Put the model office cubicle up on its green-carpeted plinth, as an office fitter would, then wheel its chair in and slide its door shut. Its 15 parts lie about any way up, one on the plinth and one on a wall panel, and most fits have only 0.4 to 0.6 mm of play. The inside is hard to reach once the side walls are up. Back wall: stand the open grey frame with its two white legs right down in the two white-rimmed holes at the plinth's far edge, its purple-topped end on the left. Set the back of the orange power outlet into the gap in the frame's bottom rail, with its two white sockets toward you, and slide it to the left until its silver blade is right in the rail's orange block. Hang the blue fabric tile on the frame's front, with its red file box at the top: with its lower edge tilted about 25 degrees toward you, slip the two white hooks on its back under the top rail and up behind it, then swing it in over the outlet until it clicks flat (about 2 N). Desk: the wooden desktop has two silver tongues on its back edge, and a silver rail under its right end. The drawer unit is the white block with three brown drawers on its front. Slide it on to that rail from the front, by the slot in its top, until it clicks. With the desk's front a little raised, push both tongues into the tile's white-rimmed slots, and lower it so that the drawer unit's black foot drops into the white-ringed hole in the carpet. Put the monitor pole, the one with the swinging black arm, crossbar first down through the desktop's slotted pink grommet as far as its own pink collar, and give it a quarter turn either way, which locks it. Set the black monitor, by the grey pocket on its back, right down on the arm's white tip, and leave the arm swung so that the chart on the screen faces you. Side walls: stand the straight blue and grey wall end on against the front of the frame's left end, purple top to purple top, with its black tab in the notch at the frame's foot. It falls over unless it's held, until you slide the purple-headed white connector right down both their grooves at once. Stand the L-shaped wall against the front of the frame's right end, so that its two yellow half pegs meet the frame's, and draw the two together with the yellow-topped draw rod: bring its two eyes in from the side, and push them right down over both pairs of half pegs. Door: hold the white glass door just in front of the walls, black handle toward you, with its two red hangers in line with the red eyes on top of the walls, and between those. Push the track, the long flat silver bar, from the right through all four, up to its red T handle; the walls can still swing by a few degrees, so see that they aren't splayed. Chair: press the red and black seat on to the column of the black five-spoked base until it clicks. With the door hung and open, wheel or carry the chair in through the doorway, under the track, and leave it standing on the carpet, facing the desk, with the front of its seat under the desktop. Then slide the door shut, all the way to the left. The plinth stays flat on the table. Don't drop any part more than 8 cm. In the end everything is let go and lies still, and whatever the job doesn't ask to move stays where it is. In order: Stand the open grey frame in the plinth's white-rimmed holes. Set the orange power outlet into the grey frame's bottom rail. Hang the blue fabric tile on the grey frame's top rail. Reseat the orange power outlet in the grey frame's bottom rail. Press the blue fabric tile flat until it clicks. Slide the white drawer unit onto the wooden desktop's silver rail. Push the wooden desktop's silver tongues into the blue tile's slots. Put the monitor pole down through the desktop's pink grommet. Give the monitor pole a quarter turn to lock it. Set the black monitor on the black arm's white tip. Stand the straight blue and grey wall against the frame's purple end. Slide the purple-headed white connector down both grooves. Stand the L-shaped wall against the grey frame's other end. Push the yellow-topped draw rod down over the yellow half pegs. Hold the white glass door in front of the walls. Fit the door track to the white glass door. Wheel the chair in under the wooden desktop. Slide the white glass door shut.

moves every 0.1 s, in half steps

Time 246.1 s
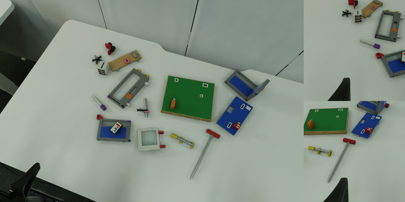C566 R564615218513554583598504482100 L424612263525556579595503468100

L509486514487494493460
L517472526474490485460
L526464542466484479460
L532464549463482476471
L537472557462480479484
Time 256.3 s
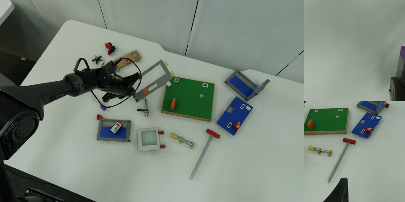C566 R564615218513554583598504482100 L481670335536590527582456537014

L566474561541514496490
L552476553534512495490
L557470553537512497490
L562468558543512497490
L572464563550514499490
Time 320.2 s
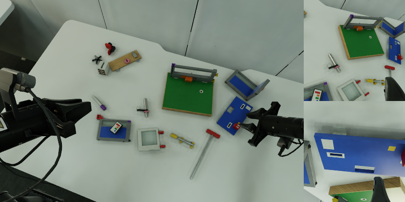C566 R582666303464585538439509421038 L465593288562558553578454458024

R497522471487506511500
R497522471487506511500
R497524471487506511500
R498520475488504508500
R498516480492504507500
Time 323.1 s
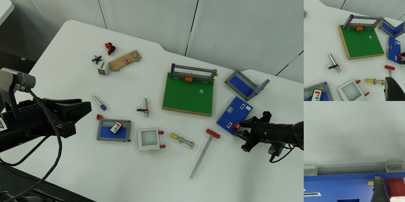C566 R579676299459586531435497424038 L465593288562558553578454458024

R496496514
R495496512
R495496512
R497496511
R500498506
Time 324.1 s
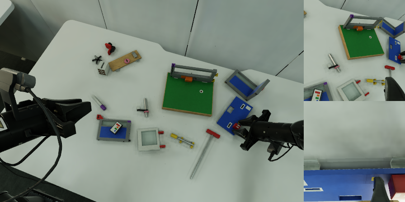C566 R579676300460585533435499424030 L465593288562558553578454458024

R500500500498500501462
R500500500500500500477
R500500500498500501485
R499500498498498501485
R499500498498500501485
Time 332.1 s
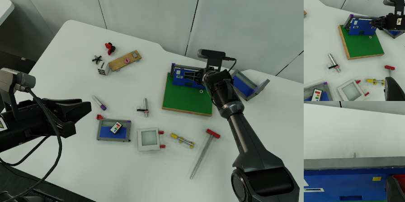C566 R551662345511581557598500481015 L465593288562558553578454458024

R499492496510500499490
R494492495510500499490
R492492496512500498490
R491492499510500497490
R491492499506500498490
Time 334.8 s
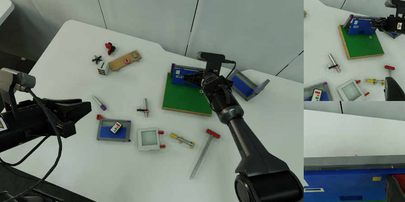C566 R550660345512577563598500481015 L465593288562558553578454458024

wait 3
R501498502
R503498503
R501500502510500499490
R499500503520500498490
R498502501520502498490
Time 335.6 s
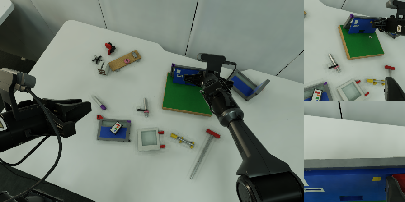C566 R551660345514572568598500481015 L465593288562558553578454458024

R494502502516500499490
R494498500510500499490
R496498501
R496496501
R497496503
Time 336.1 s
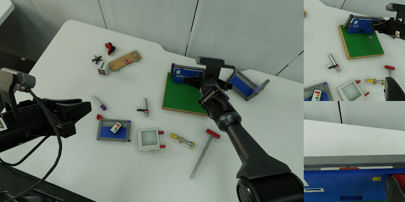C566 R550661345515568571598499481015 L465593288562558553578454458024

R497498503
R497498503
R497498503
R497498503
R497498503
R497498503
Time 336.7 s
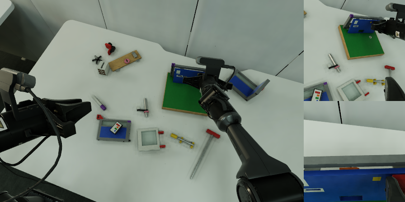C566 R550661345515568571598499481015 L465593288562558553578454458024

R497498503
R499498503
R499498503
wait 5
R499494503489500504490
R501492504477502505490
R502494499486500502490
R502502493500500500490
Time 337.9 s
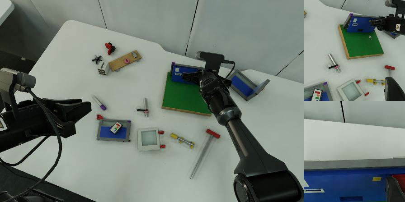C566 R549660347513573568598501480015 L465593288562558553578454458024

R506506492510500497490
R506504492511500496490
R506504492507498496490
R504504492
R504502492
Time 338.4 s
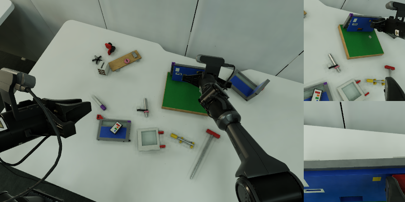C566 R549660347514567573598501480015 L465593288562558553578454458024

R504502492
R506504492
R504502492
R505502494
R505502494
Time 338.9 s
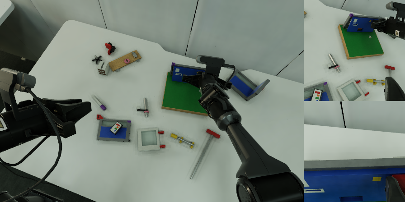C566 R549660346513567573598502481015 L465593288562558553578454458024

R505502496
R505502496
R504502499
R504502499
R504502499
R504502499
R504502499
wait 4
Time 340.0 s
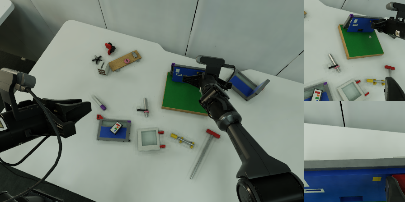C566 R550660346513568572598501481015 L465593288562558553578454458024

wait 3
R500502500
R502504499
R500504500506502498490
R498504501512500498490
R496504501511500501490
R496504499
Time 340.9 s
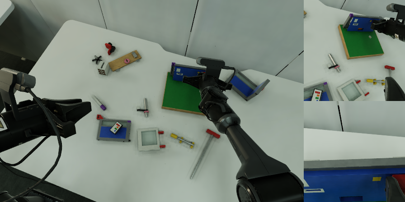C566 R550660346515564576598501480015 L465593288562558553578454458024

R496504499
R496504499
R496504499
R496504499
R496504499
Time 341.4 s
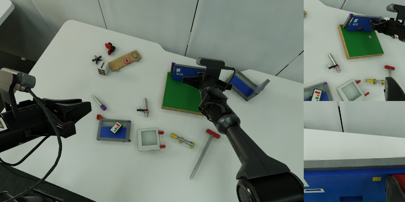C566 R550660346515563576598501480015 L465593288562558553578454458024

R497504499
R497502499
hold
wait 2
R497502499500500500514
R500502500500500500511
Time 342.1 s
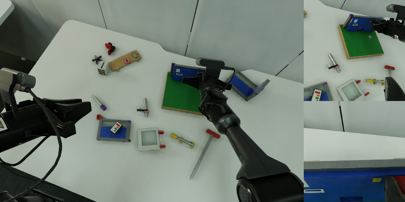C566 R550660346514563576598501481022 L465593288562558553578454458024

R500502500500500500508
hold
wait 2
R500494487
R498484475
R496482468497502499500
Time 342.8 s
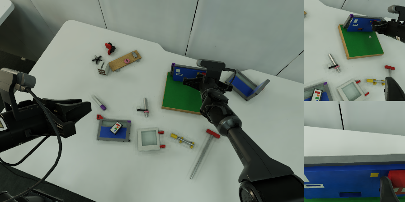C566 R550659344514563576598501481026 L465593288562558553578454458024

R494480466496500499500
R495498472492502501500
R502516479489504499500
R504542480483504499500
R506558479477504499500
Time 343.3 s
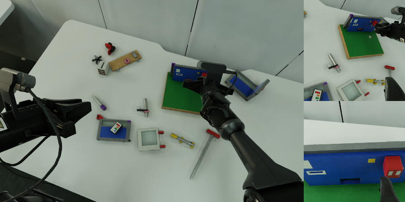C566 R549659339514567572598501480026 L465593288562558553578454458024

R501576483468502500500
R498584488465502503500
R499562492473500502500
R502548506480498504500
R502536520485498505500
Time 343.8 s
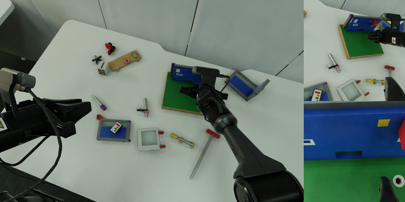C566 R548671337513580559598499480026 L465593288562558553578454458024

R505526522489498504500
R506520519492500502500
R506514519
R507510521
R507508517
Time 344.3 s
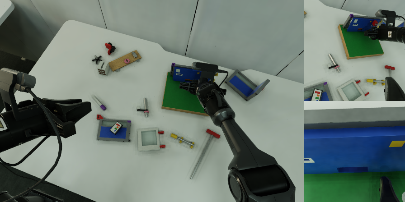C566 R548674342512582557598500480026 L465593288562558553578454458024

R509508514
R509506514
R509506516
R509506516
R508506512
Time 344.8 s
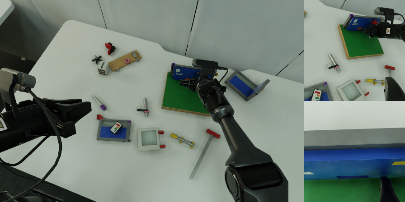C566 R549674345512582556598500480026 L465593288562558553578454458024

R507506508
R508506504
R506506500
R504506501
R504506501
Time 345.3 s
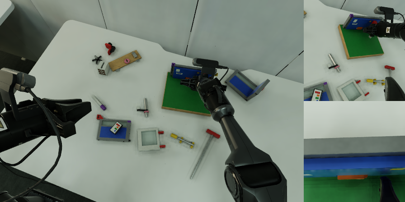C566 R549674346512582556598500480026 L465593288562558553578454458024

R504504501
R504504499
hold
hold
hold
hold
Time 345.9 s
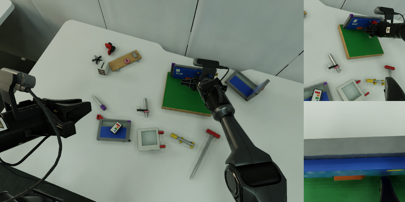C566 R550675346512582555598500480026 L465593288562558553578454458024

R498500501500498500473 L515516522497500503476
R498500501500498500473 L530530543494500506476
R500500500500498500488 L542536560492500509490
R498500494 L546540565492500509500
R496500489 L547542563494500508500
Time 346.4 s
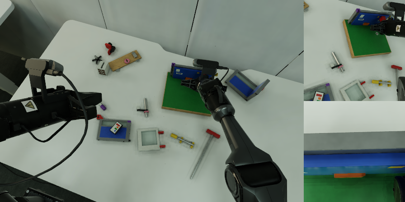C566 R549676345511583555598499481000 L471601297559564549581455462000

R495498485 L547546561494500508500
R498488486 L545550557494502508500
R500484485 L543554556494502508500
R498482486503500501500 L542556554494502508500
R508478487501498504500 L543558549494502508500
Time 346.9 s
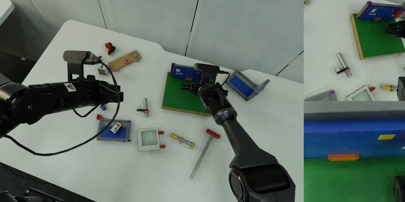C566 R550676340511584554598499481000 L479614308554572544584459465000

R519474486500498506500 L544562547494502508500
R523472486498496507500 L543562543494502508500
R537472484497496509500 L540566540496502508500
R545474482495492512500 L537568539496502508500
R548476479493492513500 L537570537496502508500
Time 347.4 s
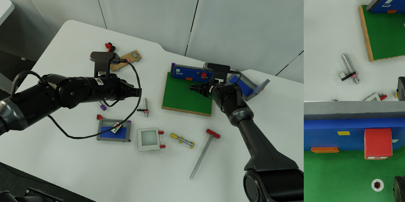C566 R556672337504586551598505483000 L486629316549578539587462467000

R543488476492490515500 L536572533496502508500
R535500470490490516500 L535574531496502508500
R531510465488488516500 L534574529496502508500
R521516468490490516500 L538570534497502505500
R515516474493490513500 L539568538497502505500
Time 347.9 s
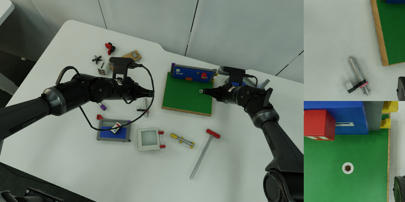C566 R564673331491589545598515488000 L492646322544583535589466468000

R508516479495492512500 L542566541497502505500
R500524485497494509500 L547562544
R493530490497496505500 L551558547501502502500
R489538493497496505500 L551554549501502502500
R492532494 L549556548
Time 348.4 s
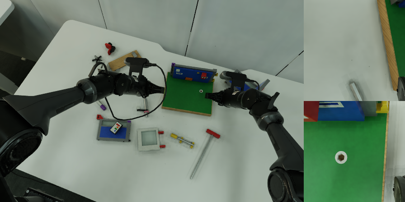C566 R564678329485589543598520491000 L501659331542585532589468469000

R495520497 L546556544501502502500
R497508499 L541554535499502504500
L533548525
L526540515
L522536510
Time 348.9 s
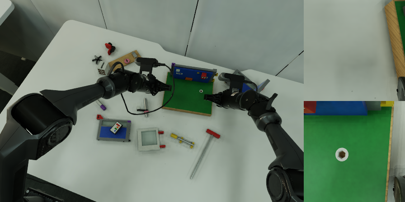C566 R564679329484589543597521492000 L507670338541585532590469469000

L516524505
L515518501
L515516500
L515516500
L513516500
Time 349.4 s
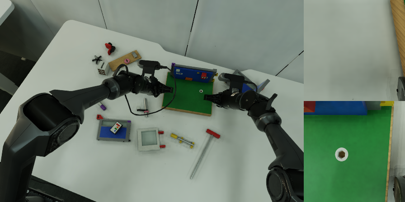C566 R564679329484589543597521492000 L508675338540586531590470468000

L513514502
L514512504
L514508504
L513502502
L511498503
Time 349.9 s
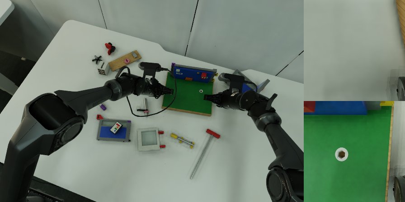C566 R564679329484589543597521492000 L509678338540586531590470468000

L511496503
L509496503
L509496501
L507498502
L504498501
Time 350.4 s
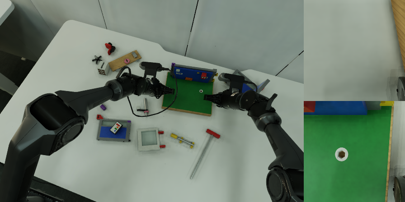C566 R564679329484589543597521492000 L510677338540586532590470468000

hold
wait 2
R492502502 L508502498
R485504505 L513506496498500501500
R482504504 L517504493
R476502503 L513502489
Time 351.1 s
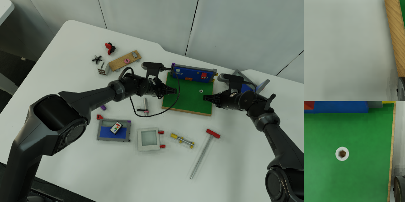C566 R563680329484589543597522491000 L512677339541585532590469469000

R474498504 L511500488
R473500502 L514498485
R477502493 L514500479
R477502486502500499500 L514502472499506503500
R477500480 L515500468498506501500
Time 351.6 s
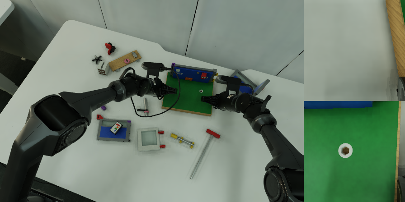C566 R562682327486589543597521490000 L512678338540586532590470469000

R477494482500500500500 L514500464498508501500
R479490486 L515498462498508501500
R479490486501500502500 L516494464500508500500
R478490484 L516494465500508500500
R478490484503502501500 L516492465499508498500
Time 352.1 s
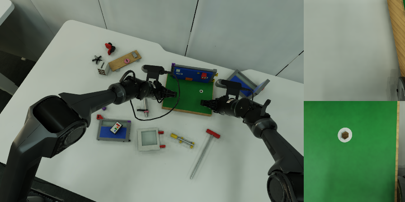C566 R561682324487589543597520488000 L512679336540586532590470468000

R480490490 L517492467499508498500
R480490496 L516492472499506498500
R479492500 L517490476
R479490500 L517492476
R479490500 L517490476498506501500
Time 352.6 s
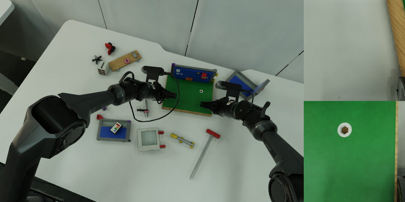C566 R561682323487589544597520488000 L511679335540586532590470467000

R479490500 L517490476498506501500
R482492502 L518492477
R482494502 L517492480
R484494501 L517492480
R484494501 L517492482
R484494501 L517492480
R485496500 L517492480
R477496499 L522490478
R470498499 L528488476
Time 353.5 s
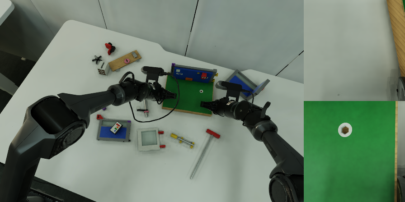C566 R561681322488589544597520487000 L511679334540586532590470468000

R463500497 L534486475500506500500
R457500497 L537484471500506500500
R452502494 L541482470500508500500
R446502494499494503500 L547480468500508500500
R447502492497494503500 L545480469499510498500
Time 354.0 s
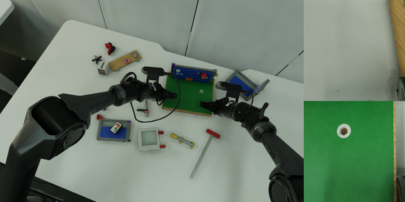C566 R561681322490588546597519485000 L511678334538587531591471470000

R446502490497492503500 L544480467501510497500
R447502485497492503500 L545482463503510497500
R445502480497492503500 L544482459503510495500
R446502483497492503500 L544482461503510495500
R448502483497492503500 L544482461503510495500
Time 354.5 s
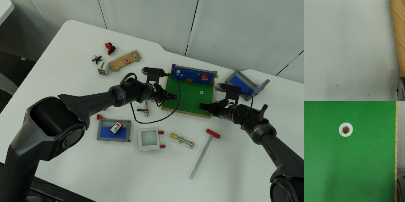C566 R561681321490588546597519485000 L511678333538587531591472469000

R448504481497492503500 L546482458503508495500
R448504483497492503500 L546482458503508495500
R450502482497492503500 L546482458502508493500
R450504480497492505500 L545482456502508493500
R450504482497492505500 L546482458502508493500
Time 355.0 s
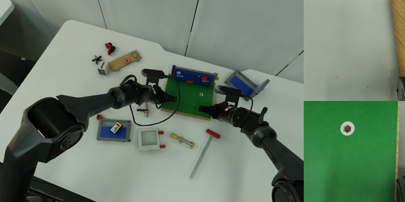C566 R560681318490588546597519485000 L511678331537587531591472469000

R452504488497492503500 L547482462502508493500
R453502492497490503500 L548484466502508493500
R453502492497490503500 L548484466500508494500
R453502492497490503500 L548484466500508494500
R454502494497492503500 L548482466500508494500
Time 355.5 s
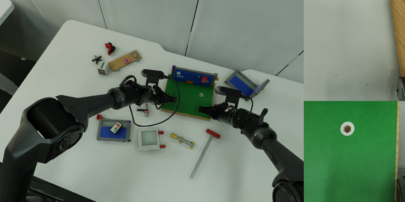C566 R560681318490588547597519484000 L511678330538587531591472468000

R454502494497492503500 L548484466501506496500
R454502494497492503500 L548484466501506496500
R454502494497490503500 L548482466500508494500
R453502492497490503500 L548482466502508493500
R453502492497490503500 L548484466503508495500
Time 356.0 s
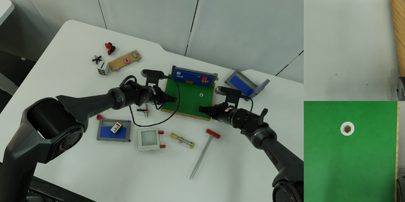C566 R560681318490588547597519485000 L510678330537587531591472469000

R454502494497492503500 L548484466500508494500
R454502494497492503500 L548484466500508494500
R454502494497492503500 L548484466503508495500
R454502494497490503500 L548484466503508495500
R454502494497490503500 L548482466500508494500
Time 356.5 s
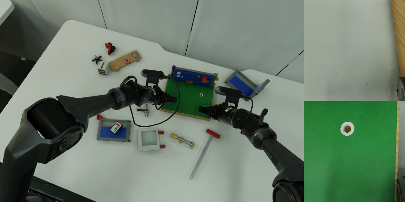C566 R560681318490588547597519485000 L510678330537587531591472469000

R453502492497490503500 L548484466500510494500
R454502494497492503500 L548484466502508493500
R454502494497492503500 L548484466502508493500
R454502494497492503500 L548484466500508494500
R453502490497490503500 L547484462501508496500
R452502486497490503500 L547484456500508494500
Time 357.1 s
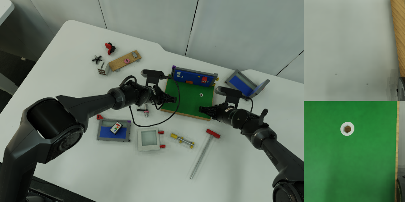C566 R560681318490588547597519484000 L510678330537587531591472469000

R451502484496490501500 L546484454500508494500
R451502484496490501500 L544484454503508495500
R455502489497492503500 L542484461503506495500
R460502492497492503500 L540486466503506495500
R469502495496494501500 L531490478501506496500
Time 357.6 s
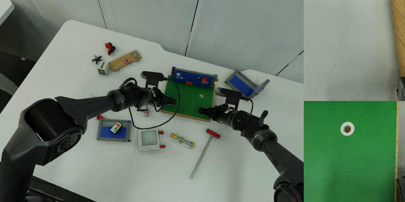C566 R560681316490588547597519484000 L510678328537587531591472469000

R478502497498496501500 L519494486501504497500
R489498497 L510494491
R495498497498498501500 L503494495499500498500
R499498496 L497496499
R506484494 L490482501
